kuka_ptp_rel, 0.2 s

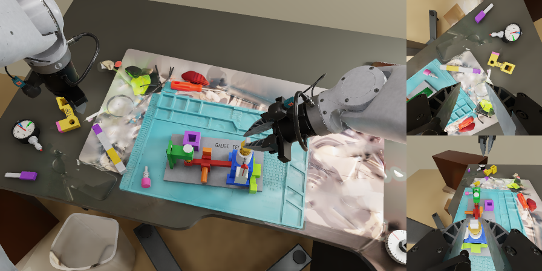R joints 31 -71 -70 -90 99 -21 42, 415 -5 177, -7 74 -67, 100 6 -3, 26. L joints -41 -57 88 -75 89 -34 47, 455 393 169, -1 0 -100, 62 78 -1, 46. Camera 83 40 790, 47 7 -88, 16 -99 0

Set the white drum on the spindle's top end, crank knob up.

R: PTP_REL {A1 1.21, A2 0.98, A3 -0.54, A4 -0.25, A5 -0.16, A6 -0.04, A7 1.18}
R: GRIP(26.6)
L: GRIP(46.2)
